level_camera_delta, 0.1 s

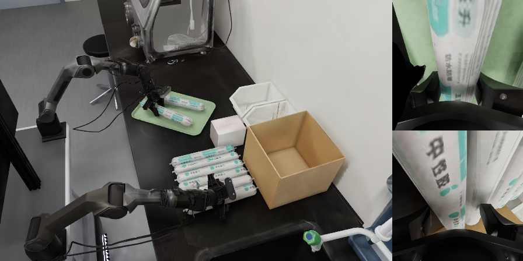R 110 1003 667, 48 68 56, -24 -51 83, 67. L -181 1010 1166, 30 93 -20, 45 5 89, 40. Camera 1039, 0 70 71, 100 0 0

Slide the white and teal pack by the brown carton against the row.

R484496521507494506501 L500436494507504489487
